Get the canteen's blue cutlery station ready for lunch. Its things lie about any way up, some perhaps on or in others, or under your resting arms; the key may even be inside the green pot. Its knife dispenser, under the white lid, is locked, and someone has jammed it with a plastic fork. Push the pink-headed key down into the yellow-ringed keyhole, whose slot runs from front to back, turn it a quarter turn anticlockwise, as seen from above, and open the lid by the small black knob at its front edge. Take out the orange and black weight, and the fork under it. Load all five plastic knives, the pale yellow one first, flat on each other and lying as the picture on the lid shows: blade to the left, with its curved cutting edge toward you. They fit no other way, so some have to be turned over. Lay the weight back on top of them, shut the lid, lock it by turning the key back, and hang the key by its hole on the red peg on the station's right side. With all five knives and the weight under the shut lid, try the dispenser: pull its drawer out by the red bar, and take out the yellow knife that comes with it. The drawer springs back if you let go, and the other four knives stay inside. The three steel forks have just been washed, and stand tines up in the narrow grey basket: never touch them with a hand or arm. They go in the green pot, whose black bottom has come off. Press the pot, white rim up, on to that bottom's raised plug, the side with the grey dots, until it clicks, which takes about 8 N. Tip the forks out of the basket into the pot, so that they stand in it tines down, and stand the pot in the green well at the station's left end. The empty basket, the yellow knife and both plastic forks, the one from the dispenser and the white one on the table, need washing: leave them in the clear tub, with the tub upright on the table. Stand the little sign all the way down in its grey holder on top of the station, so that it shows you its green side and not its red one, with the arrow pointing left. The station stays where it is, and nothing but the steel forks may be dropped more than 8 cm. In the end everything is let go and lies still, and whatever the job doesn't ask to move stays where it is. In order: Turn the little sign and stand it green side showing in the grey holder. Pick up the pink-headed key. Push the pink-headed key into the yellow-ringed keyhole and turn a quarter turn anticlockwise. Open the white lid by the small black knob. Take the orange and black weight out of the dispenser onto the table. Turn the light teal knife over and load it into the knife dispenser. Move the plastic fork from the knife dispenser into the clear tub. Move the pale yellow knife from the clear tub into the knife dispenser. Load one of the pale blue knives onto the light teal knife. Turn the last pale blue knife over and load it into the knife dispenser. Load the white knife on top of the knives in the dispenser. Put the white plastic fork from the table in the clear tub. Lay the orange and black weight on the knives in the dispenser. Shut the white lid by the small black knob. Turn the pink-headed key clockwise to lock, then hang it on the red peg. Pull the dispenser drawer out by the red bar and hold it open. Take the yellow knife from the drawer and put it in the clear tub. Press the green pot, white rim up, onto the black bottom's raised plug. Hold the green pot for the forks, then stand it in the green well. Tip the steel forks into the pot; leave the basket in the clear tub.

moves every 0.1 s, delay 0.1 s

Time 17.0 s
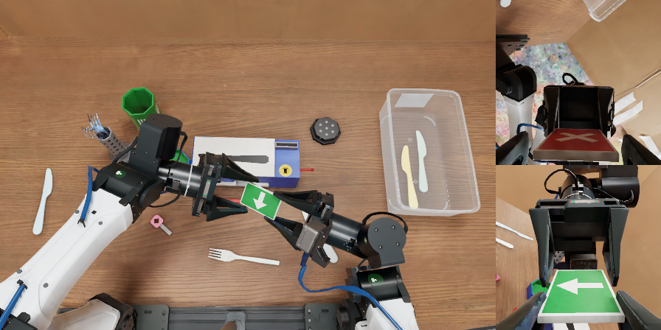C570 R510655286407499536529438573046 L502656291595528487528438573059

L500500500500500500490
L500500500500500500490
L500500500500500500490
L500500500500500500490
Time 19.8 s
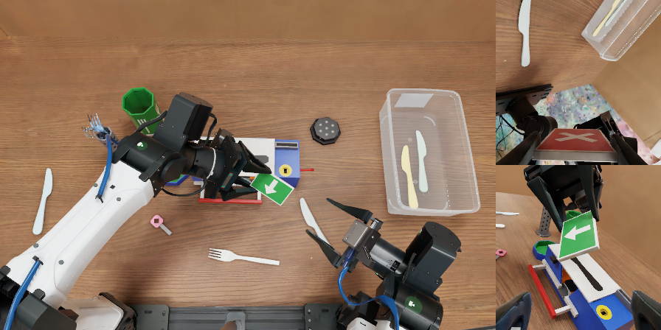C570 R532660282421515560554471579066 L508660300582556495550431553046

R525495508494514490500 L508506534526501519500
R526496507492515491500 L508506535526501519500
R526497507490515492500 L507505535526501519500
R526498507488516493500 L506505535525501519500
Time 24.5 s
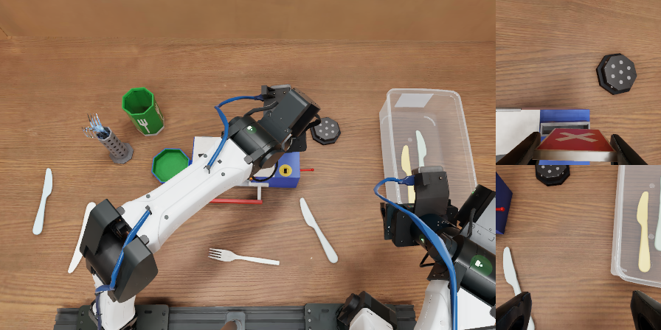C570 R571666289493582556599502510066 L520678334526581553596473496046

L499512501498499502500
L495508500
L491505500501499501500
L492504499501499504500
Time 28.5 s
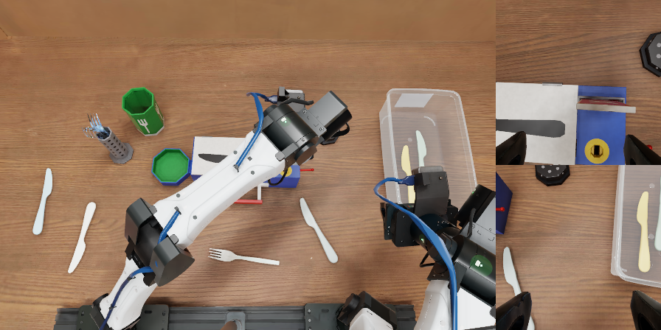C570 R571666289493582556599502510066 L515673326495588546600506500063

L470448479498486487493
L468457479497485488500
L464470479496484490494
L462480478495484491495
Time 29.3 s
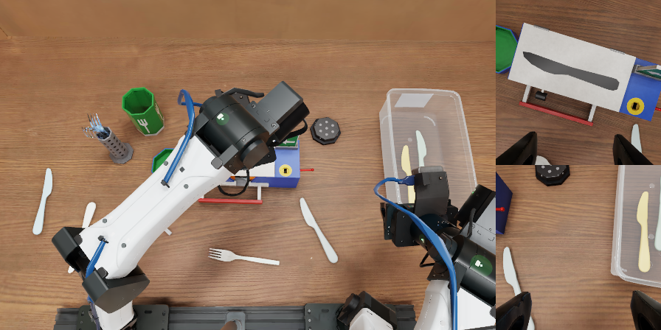C570 R571666289493582556599502510066 L495657313494593536597496525049

L461506474492485494495
L471499481496488494500
L473501481496487493493
L471508479495487494494
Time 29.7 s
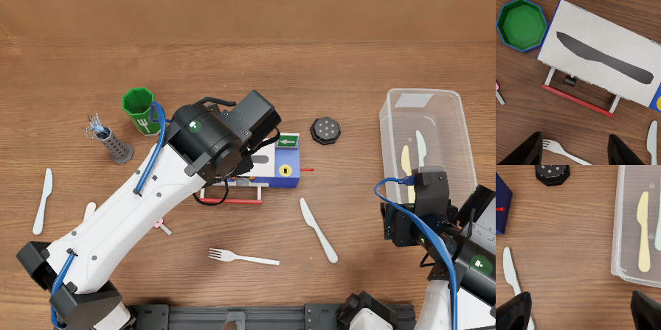C570 R571666289493582556599502510066 L485660307492595529593496536042

L464512476493485494500
L474506482495488494500
L476509482496488494500
L475516480495488494500
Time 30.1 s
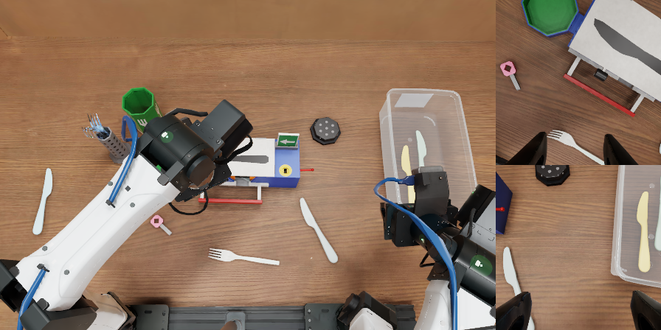C570 R571666289493582556599502510066 L476664301492597523588496547038

L468522476494486495500
L477513482496489495500
L480515483496490495500
L479522484496490495500
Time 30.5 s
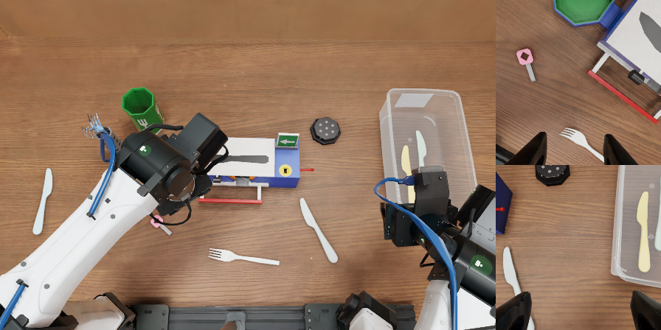C570 R571666289493582556599502510066 L468670296493598517582496557038

L474529480494488496500
L481520484496491496500
L484521484496492496500
L483526485497491496500
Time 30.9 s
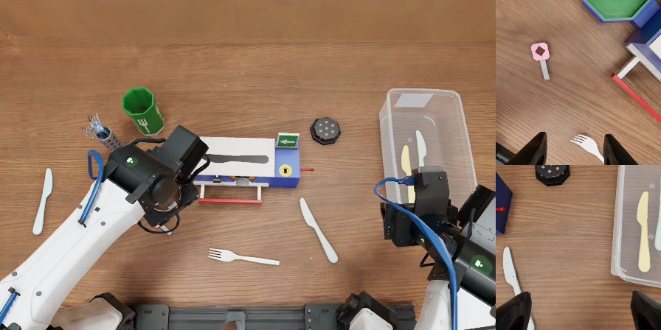C570 R571666289493582556599502510066 L461678292493599512577497564038

L479533482495490496500
L485524485496492497500
L486524485497493497500
L487526487498493496500
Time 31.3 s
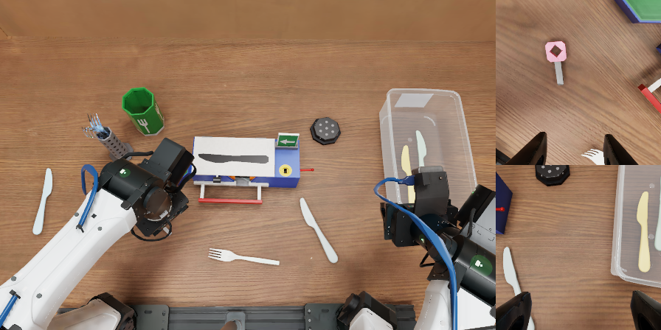C570 R571666289493582556599502510066 L456688288494599508572499570038

L484528485496492497500
L487524486496493497500
L492515489498495497500
L496513492499497497500
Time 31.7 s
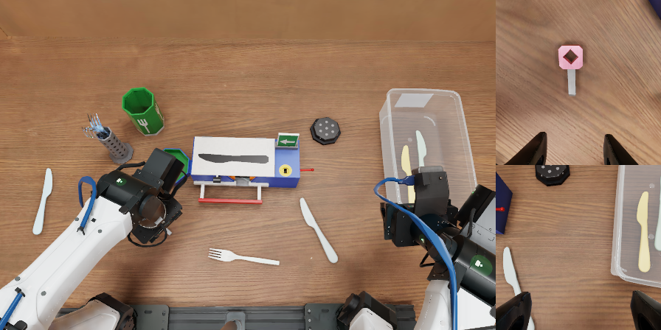C570 R571666289493582556599502510066 L451696286495600505567500574038

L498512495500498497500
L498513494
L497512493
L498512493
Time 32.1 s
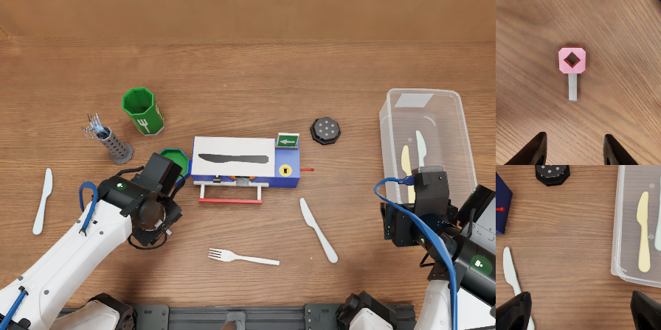C570 R571666289493582556599502510066 L451700285496600506566498575038

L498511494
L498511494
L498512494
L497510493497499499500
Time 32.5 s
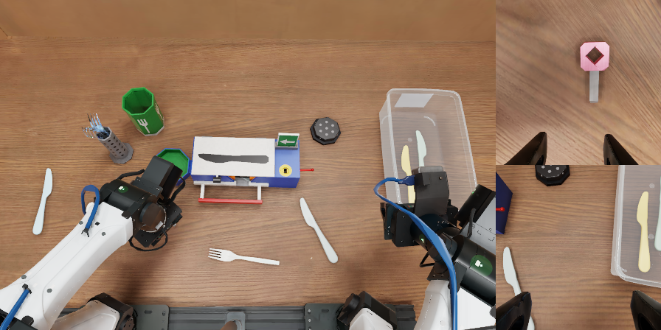C570 R571666289493582556599502510066 L451702285497600507566497575038

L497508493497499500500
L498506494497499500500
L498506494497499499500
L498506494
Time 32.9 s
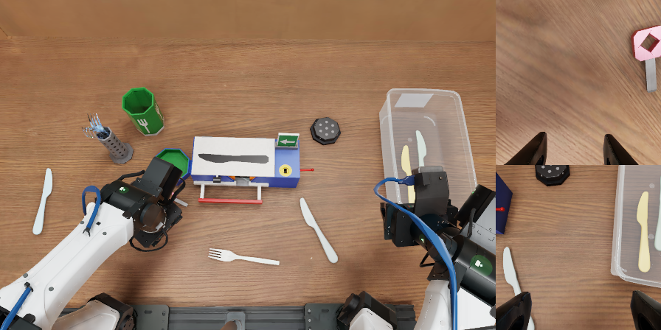C570 R571666289493582556599502510066 L451703285497600506566497575038

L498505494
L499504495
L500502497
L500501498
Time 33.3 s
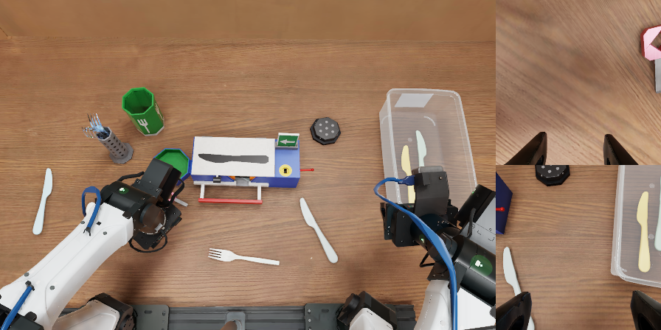C570 R571666289493582556599502510066 L450704284497600505565499576038

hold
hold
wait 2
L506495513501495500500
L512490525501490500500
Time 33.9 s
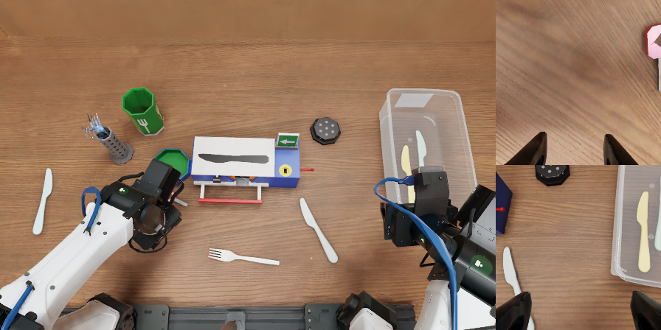C570 R571666289493582556599502510066 L450705284497600504565499576038

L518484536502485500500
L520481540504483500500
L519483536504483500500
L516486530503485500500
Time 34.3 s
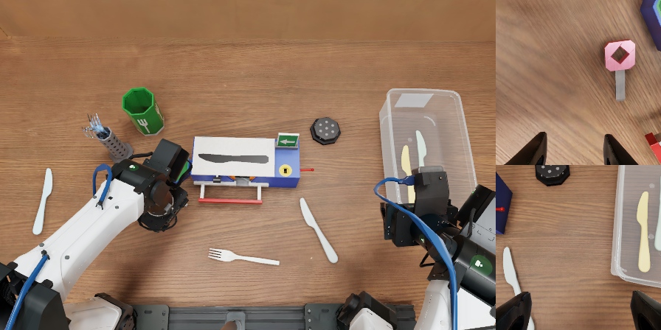C570 R571666289493582556599502510066 L455702294497600504555499583038

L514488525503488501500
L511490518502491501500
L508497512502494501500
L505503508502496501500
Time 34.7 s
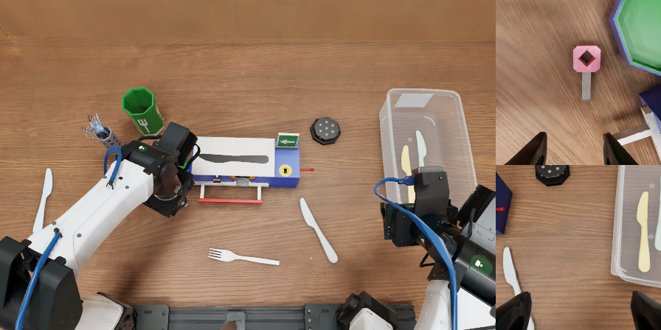C570 R571666289493582556599502510066 L458700300497600503546498589038

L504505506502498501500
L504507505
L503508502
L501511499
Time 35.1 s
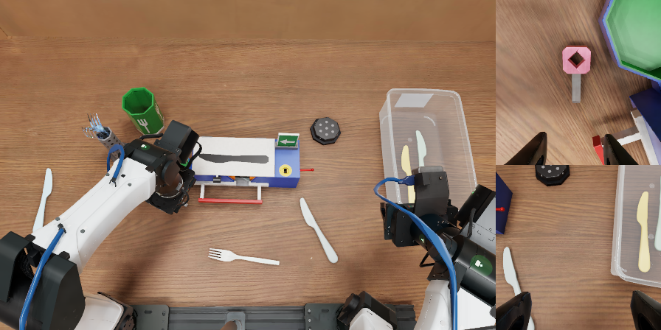C570 R571666289493582556599502510066 L458701302498600505544496590038

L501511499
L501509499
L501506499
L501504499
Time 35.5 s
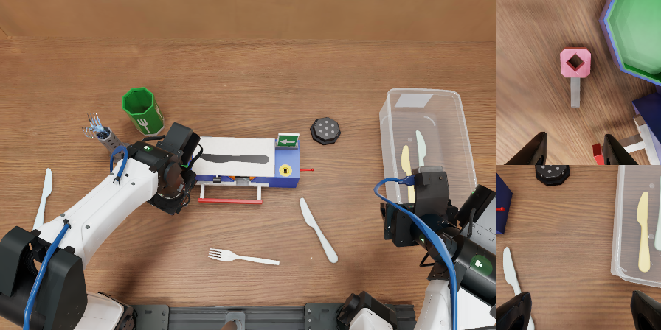C570 R571666289493582556599502510066 L459704302498600505544496590038

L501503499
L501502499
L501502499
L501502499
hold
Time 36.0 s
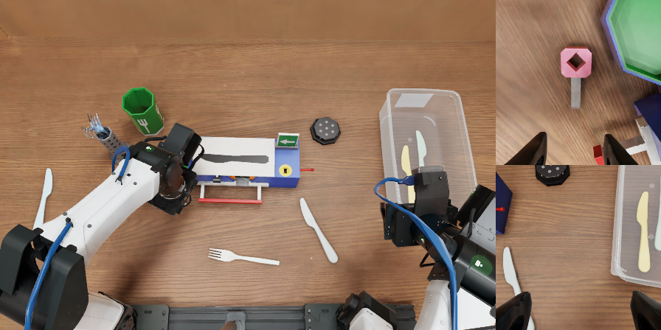C570 R571666289493582556599502510066 L459704302497600505544497590038

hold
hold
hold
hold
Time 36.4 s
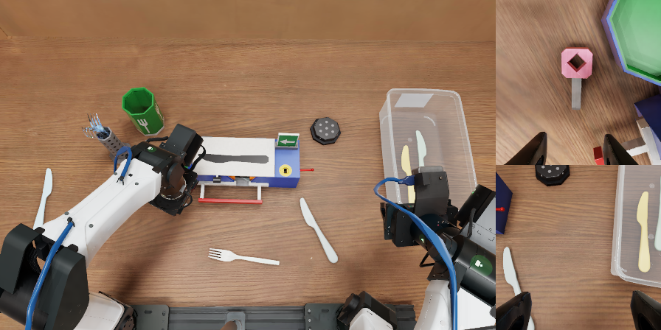C570 R571666289493582556599502510066 L459705302496600505543497590038

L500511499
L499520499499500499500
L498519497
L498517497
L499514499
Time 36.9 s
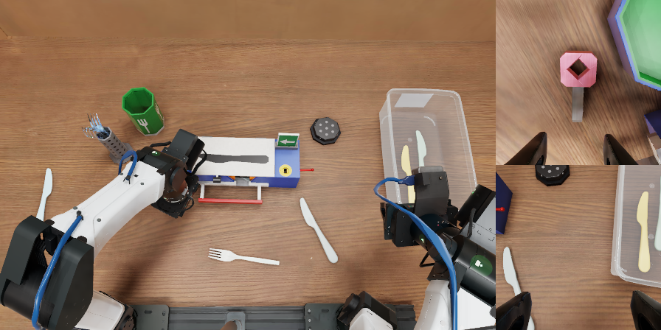C570 R571666289493582556599502510066 L459710302496600505543498590038

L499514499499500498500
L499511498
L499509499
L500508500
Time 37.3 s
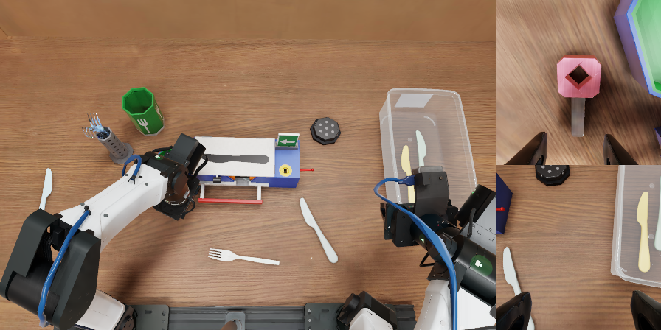C570 R571666289493582556599502510066 L459715302496600505543497590038

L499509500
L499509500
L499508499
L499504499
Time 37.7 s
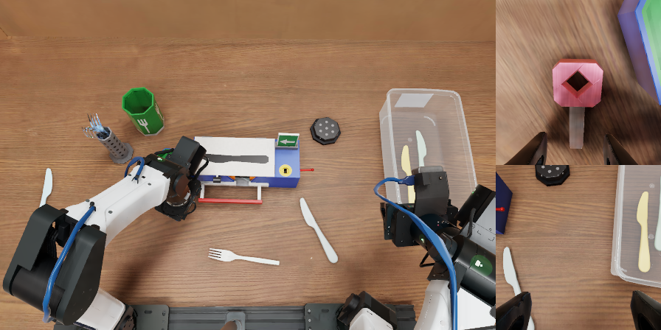C570 R571666289493582556599502510066 L459717302496600505543497590038

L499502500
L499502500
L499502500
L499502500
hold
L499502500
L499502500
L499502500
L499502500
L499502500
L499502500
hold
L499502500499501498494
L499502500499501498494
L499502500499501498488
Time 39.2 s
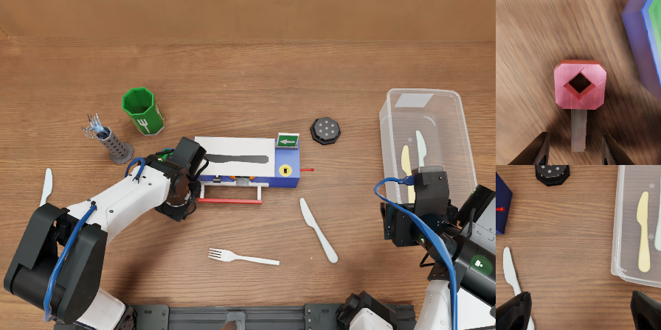C570 R571666289493582556599502510066 L459718301496600505543498590034

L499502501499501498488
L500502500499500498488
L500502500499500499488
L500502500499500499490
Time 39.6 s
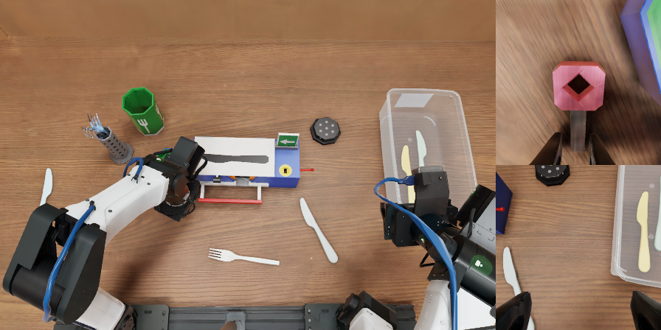C570 R571666289493582556599502510066 L459718302497600505544497590016

L499502499499500500492
L499502498499500500495
L499502498499500500495
L499502498499500500495
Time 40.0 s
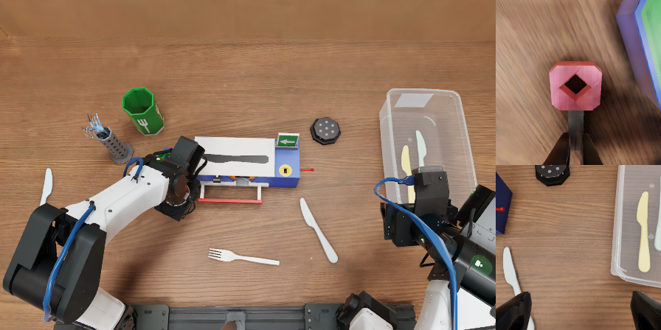C570 R571666289493582556599502510066 L459718302497600505544496590008

L499502498499500500504
R485501500494503502500 L499489498
R470502500489506505500 L500476498
R472501500489510505500 L501471501501500501500
R475500500488517505495 L504461505508504499500
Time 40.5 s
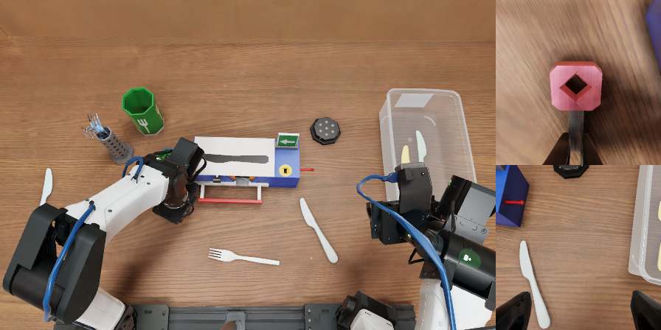C570 R563667289488586550599505514066 L457717298495600499544503590008

R473501499486519505495 L505453504513508498500
R477501500487519504500 L504455502513509498500
R477500501488520504500 L503464499514513500500
R473500501487520504500 L500474494513516501500
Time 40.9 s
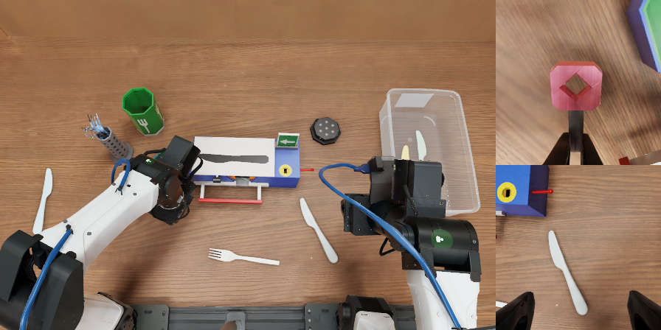C570 R551667289487592537599512505062 L458708298497600506548496588008

R476500502489518503500 L498479492511516502500
R474500503488519504495 L499480496512518502500
R470500502487519504495 L500481498513519502500
R472499503489517504500 L500483498512518502500
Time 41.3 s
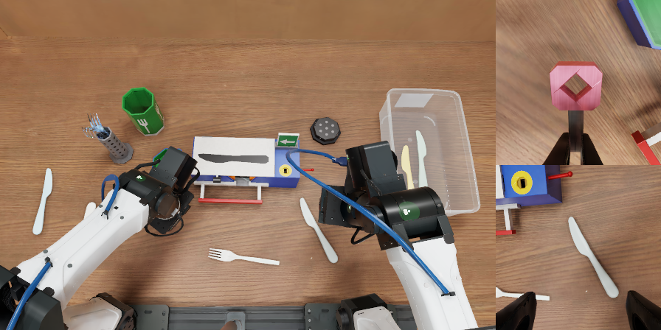C570 R540668289487596524598516491059 L457704294498599514561490579008

R470500503489517504495 L500482499513518502500
R467499502488517505495 L500483499513519502500
R469500502489515505500 L500484499512518502500
R467501501487515506500 L501484499513518502500
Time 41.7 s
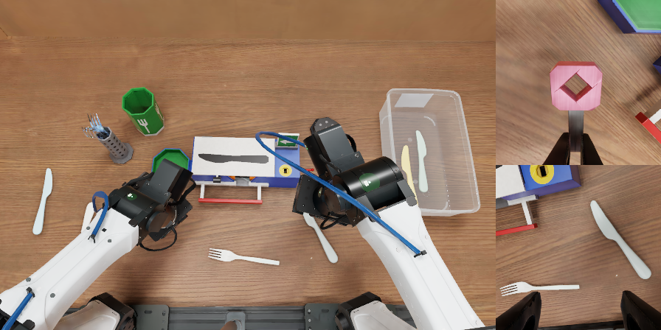C570 R528669291486598512596516477053 L457702292500597523573484566008

R462500500486515507500 L501484499513520502500
R465500500487513506500 L501484499512518502500
R463501499486514506495 L501484500513518503500
R461500499485514507495 L501485500513519503500
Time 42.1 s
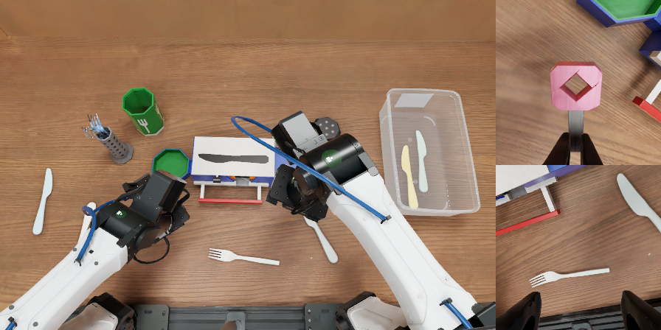C570 R518669291482598502592517466053 L456700291504595531582479553008

R464500500487513506500 L500486500512518502500
R463501499485513506500 L501486500513519502500
R460500499485513507500 L501486499513520502500
R463500498486512506500 L502486499511518502500
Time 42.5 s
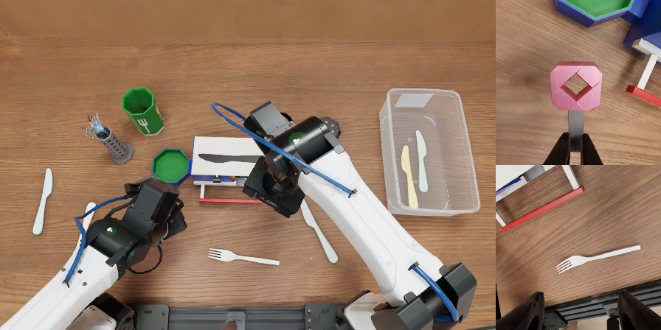C570 R505670292476596489586516452049 L456699290509591540591476534008

R462501497485512506500 L503486499511518501500
R459500498484513507500 L503487499512519501500
R463500498485511506500 L502488499511517501500
R462501498483512506495 L502487499511518501500
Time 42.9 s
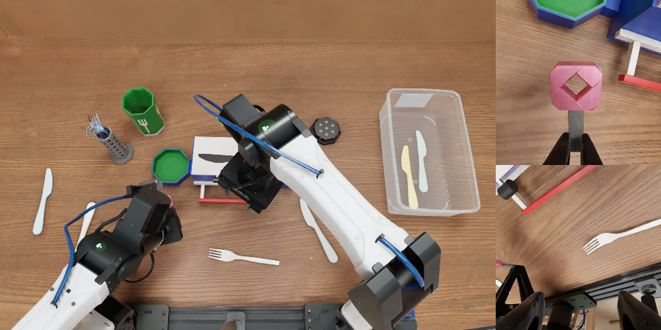C570 R492671293468593479580514441049 L456698289515588546596475515008

R459500499483512507495 L502487499511519501500
R463500498484511506500 L502488499511518500500
R462500497483511506500 L503487499512519500500
R461499498484511506500 L504488498511519500500
